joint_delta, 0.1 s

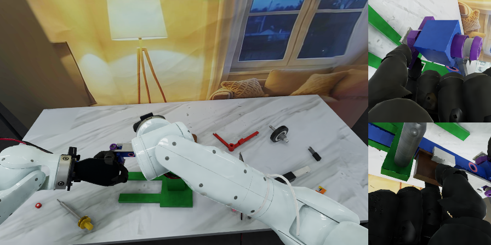R joints -47 -82 30 -105 -78 41 68, 451 96 261, 10 48 -87, -99 12 -4, 8, tips 22 -136 196, 28 -137 191, -1 -111 118, 8 -116 107, 22 -114 97. L joints 83 -29 -68 -103 134 -23 52, 427 196 176, 51 -5 -86, 7 -99 10, 6, tips -3 149 192, 2 151 182, -10 125 107, -2 127 93, 8 125 80. Camera 77 -4 704, 72 -1 -70, -4 -100 -2

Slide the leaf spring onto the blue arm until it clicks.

R504489495511496502500492t500500500i500500500 L500500500500500500500494t500500500i500501500
